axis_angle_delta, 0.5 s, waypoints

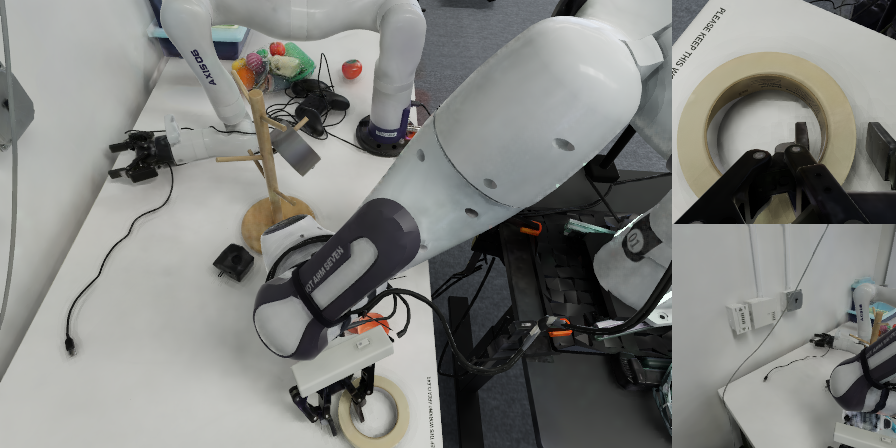R 493 260 21, -30 55 -78, 87 49 1, 44. Camera 498 408 752, 5 -59 -80, -100 -8 0

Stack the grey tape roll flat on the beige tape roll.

position: 0.7 -5.2 6.7; rotation: 0.13 -0.46 -0.88 5.0; gripper: 4.3
